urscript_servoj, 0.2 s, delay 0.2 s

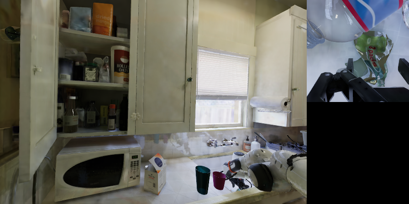R joints -44 85 -12 -42 8 142 51, 522 -638 37, 8 -25 -96, 98 -16 12, 74. Camera 87 496 743, 84 -55 -1, -55 -84 3
servoj([-0.7639, 1.4906, -0.2086, -0.7377, 0.1389, 2.4843, 0.8909])
rq_move(41)

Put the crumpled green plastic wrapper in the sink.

servoj([-0.6775, 1.0198, -0.2301, -1.2672, 0.1321, 2.5158, 0.8650])
rq_move(40)
